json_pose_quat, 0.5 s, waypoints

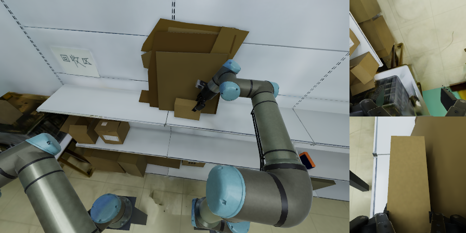R 525 -102 608, 5 42 -91, 99 -12 0, 51. L 97 667 632, 20 43 -88, -92 40 -2, 87. Camera -56 1 1184, 65 2 -76, 7 -100 3
{"right": {"position": [0.525, -0.102, 0.608], "rotation": [0.146, -0.732, -0.645, -0.162], "gripper": 0.051}, "left": {"position": [0.097, 0.667, 0.632], "rotation": [0.209, -0.535, 0.809, 0.126], "gripper": 0.087}}

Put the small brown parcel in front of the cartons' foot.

{"right": {"position": [0.526, -0.102, 0.602], "gripper": 0.012}, "left": {"rotation": [0.209, -0.535, 0.809, 0.125]}}
